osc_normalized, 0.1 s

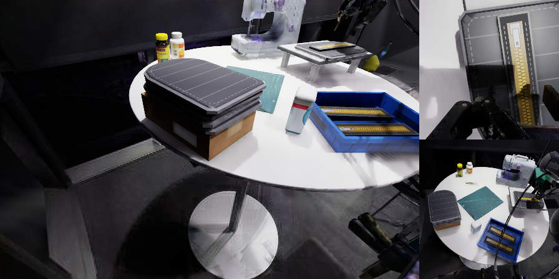R 673 -272 148, 10 17 -98, 96 -28 5, 58. Camera 289 508 273, 64 -44 -63, -54 -84 4

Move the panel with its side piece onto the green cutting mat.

[-0.032, 0.004, 0.014, 0.074, -0.020, -0.081, -0.32]
